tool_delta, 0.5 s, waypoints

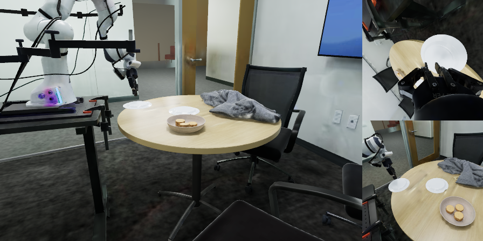R -301 337 1455, 20 80 -56, 13 55 83, 30. Camera 415, 0 34 94, 100 0 0

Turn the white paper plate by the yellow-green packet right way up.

R533543473528475468499
